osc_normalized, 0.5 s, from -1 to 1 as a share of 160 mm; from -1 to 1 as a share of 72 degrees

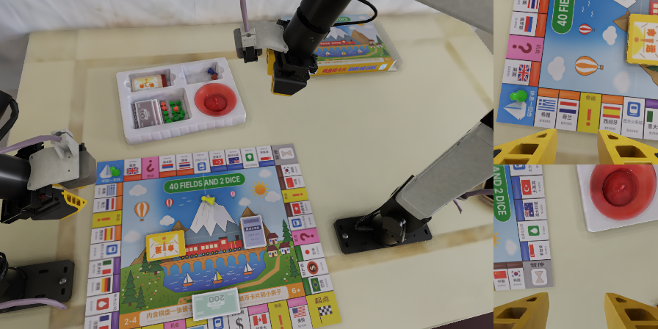R 275 -143 175, 6 25 -97, 100 -5 5, 37. L 119 209 109, 5 -49 -87, -100 -10 0, 26. Camera -78 6 558, 43 -16 -89, -16 -98 10

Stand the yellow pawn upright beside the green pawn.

[0.112, -0.696, 0.320, 0.069, -0.035, -0.494, 0.21, 0.000, 0.000, 0.000, 0.000, 0.000, 0.000, 0.44]
